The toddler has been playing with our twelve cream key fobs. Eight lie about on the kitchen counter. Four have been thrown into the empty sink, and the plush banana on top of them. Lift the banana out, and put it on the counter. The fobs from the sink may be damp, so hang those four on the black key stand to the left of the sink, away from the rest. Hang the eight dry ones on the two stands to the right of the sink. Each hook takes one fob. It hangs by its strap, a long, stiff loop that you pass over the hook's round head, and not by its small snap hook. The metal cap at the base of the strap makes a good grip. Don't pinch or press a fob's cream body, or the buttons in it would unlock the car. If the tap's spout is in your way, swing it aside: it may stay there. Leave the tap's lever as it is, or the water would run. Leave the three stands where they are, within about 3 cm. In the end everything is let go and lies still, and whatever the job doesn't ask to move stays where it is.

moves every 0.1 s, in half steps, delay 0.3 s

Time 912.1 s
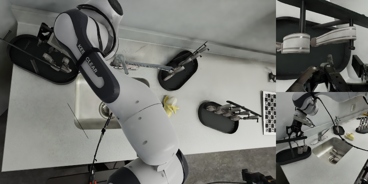C567 R472680320441580487420446527040e547603215

R602504468484490538472
R572508456487492532475
R542508448490492524485
R509504452493492513495
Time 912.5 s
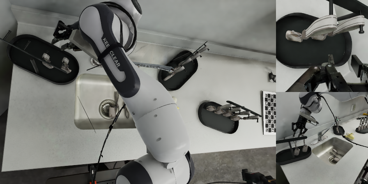C567 R485677321435574484425440527032e553604216

R491498456494494506500
R487492463496494501500
R492492472
R499494482
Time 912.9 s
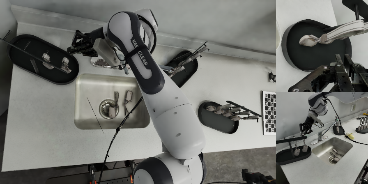C567 R494679317426565480433432528012e562603216

R503498489
R504500493
R504500496
R503500497
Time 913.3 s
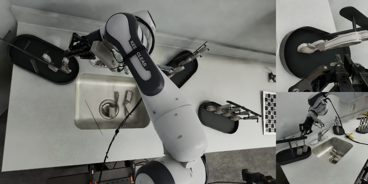C567 R492678313426564478432432528012e562601215

hold
hold
hold
hold
